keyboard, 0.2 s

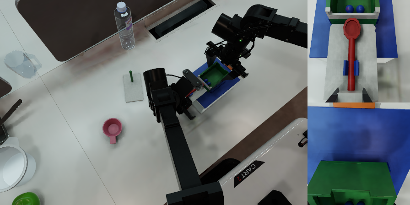R 232 659 378, -16 98 -12, 63 0 -78, 66. L 104 655 277, 50 77 40, 63 0 -78, 24. Camera 772, 0 93 37, 100 0 0

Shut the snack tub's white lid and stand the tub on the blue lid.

R> f2 x14 L> x13
